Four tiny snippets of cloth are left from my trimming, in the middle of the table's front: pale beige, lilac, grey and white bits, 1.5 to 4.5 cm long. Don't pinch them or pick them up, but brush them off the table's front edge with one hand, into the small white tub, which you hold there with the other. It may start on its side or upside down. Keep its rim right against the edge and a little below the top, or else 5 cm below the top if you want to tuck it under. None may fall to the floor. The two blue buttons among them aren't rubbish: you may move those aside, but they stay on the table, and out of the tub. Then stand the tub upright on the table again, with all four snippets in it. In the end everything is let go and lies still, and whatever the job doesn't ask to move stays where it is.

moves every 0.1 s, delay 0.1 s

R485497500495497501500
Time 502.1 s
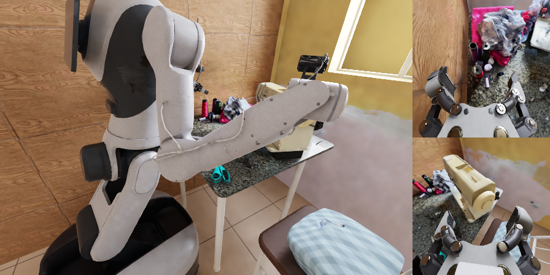C529 R583544388546528584588501452121e485565339 L499572534572558537547498412121e394566468

R470495501491495502500
R467495500489494501500e482477460
R466498501489493501500e481472457
R463503502487493502500
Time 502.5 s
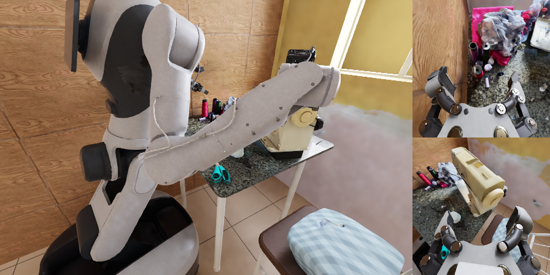C529 R572542388539537584591498458121e481559330 L499572534572558537547498412121e394566468

R469502502489494502500
R473510506489494502500e488475474
R474520510488494502500e489473474
R476522510489494503500
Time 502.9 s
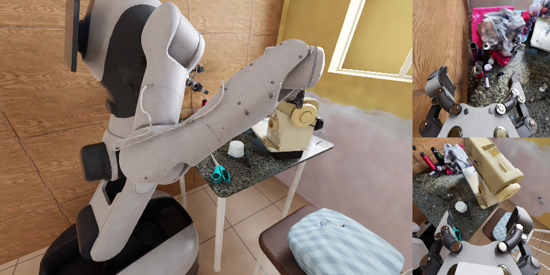C529 R560544391531551580594494467121e475550319 L499572534572558537547498412121e394566468

R481524512491494502500
R485529514490494502500e502487489
R485530516491494502500e505485487
R486531516491494502500
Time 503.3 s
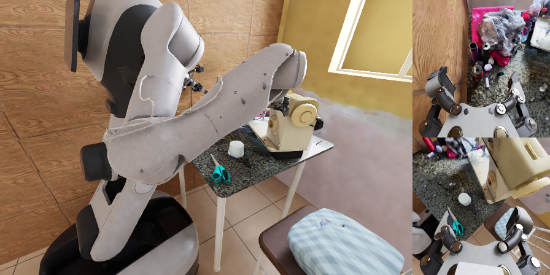C529 R553555396524563574597493475121e474545314 L499572534572558537547498412121e394566468

R487532516492494502500
R489530517493494502500
R489529518493494502500e519495496
R489529518491494502500e524493495
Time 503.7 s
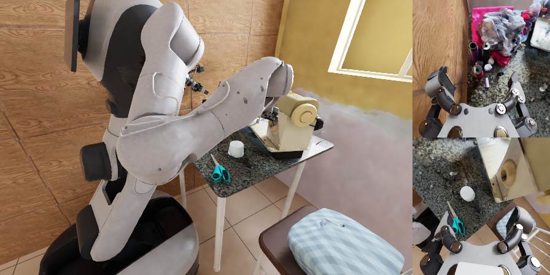C529 R549568402517572568598493483121e479543313 L499572534572558537547498412121e394566468

R488530517490493502500
R488528519491493502489
R487527520491494502489
R487524518491494502494
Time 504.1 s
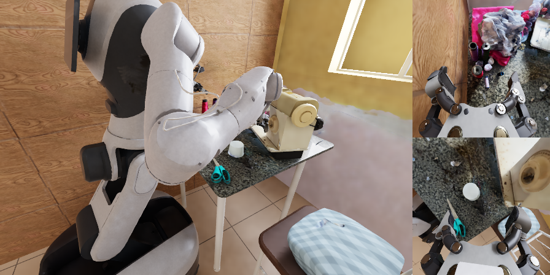C529 R544580409509581558600494492114e490541312 L499572534572558537547498412121e394566468

R487522517489492502489e547488505
R489519516488492501489e553484508
R492513511490493500493
R497512506493494500500
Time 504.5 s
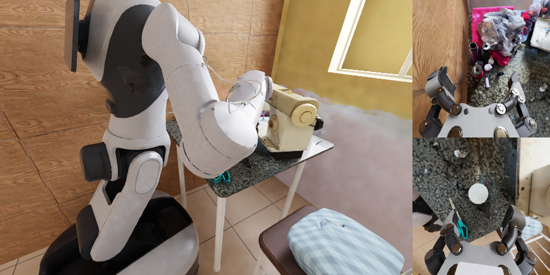C529 R539589416502589546600497502101e506538314 L499572534572558537547498412121e394566468

R499513503494496501500
R500513502495497501500e519492506
R501510502497498500500e517491504
R502508500497498500500
